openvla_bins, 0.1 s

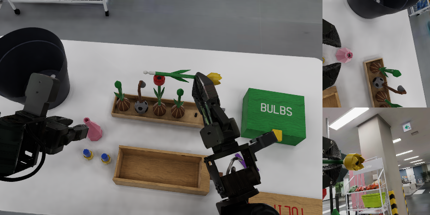R 87 -70 675, -32 -92 22, -25 30 92, 8. L -218 46 730, 17 -8 98, 94 31 -14, 32. Camera 831, 0 -43 -90

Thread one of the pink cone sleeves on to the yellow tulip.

128 128 128 128 128 128 10 130 128 136 128 128 128 86
